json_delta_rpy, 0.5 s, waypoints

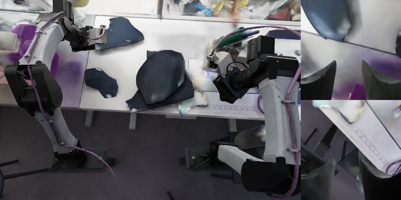R 214 -286 193, 23 25 -94, 70 -71 -2, 41. L 488 276 111, 34 -29 -90, -94 -5 -34, 41. Camera -26 -10 818, 33 -1 -94, -1 -100 0

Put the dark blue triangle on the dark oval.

{"right": {"position": {"x": -19.1, "y": -47.0, "z": -0.3}, "rotation": {"roll": -1.5, "pitch": 0.8, "yaw": -7.9}}, "left": {"position": {"x": 38.9, "y": -24.2, "z": 0.3}, "rotation": {"roll": 0.7, "pitch": -6.7, "yaw": -13.4}, "grip": 0.48}}
